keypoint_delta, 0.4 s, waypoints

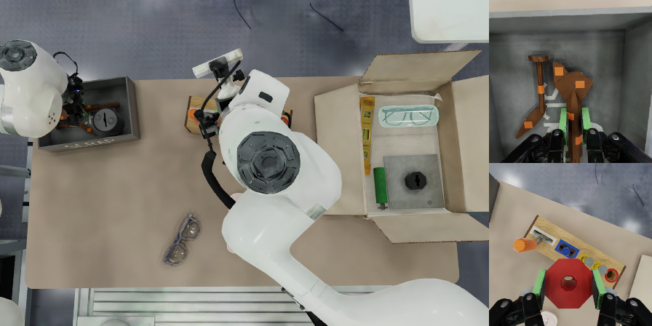R -36 640 184, -17 88 44, 93 0 36, 56. L -480 884 257, -16 99 -2, -15 0 99, 19. Camera 904, -1 99 11, 100 1 0

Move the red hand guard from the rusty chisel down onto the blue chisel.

R483517523538497522463495493 L499469499498500515503501486
